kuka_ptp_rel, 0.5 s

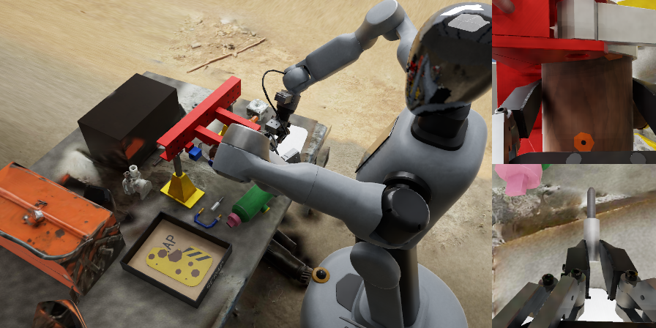R joints -143 -39 75 85 56 1 -41, 475 -177 57, 4 56 -83, 100 -7 0, 14. L joints 138 79 -65 -113 -58 30 -63, 545 -62 205, 85 -46 -24, -27 2 -96, 76. Camera 40 778 1189, 32 -58 -75, -87 -49 1

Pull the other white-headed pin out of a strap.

R: PTP_REL {A1 -5.17, A2 -2.88, A3 0.23, A4 -4.48, A5 0.05, A6 3.03, A7 2.10}
R: GRIP(0.0)
L: PTP_REL {A1 -0.03, A2 -0.02, A3 0.04, A4 0.05, A5 0.05, A6 -0.07, A7 0.07}
L: GRIP(34.8)
